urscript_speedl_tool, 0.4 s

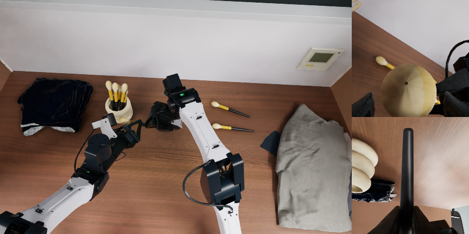R -81 747 368, -65 76 -1, 15 11 -98, 12. L -135 716 352, 43 27 86, 70 -71 -12, 63. Camera 903, 2 88 47, 100 -2 0

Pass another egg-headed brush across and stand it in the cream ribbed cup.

speedl(in_tool([0.000, 0.000, 0.000, 0.00, 0.00, 0.00]), a=5) # right
rq_move(255) # right
speedl(in_tool([-0.001, 0.001, -0.001, 0.00, 0.00, 0.00]), a=5) # left
rq_move(75) # left
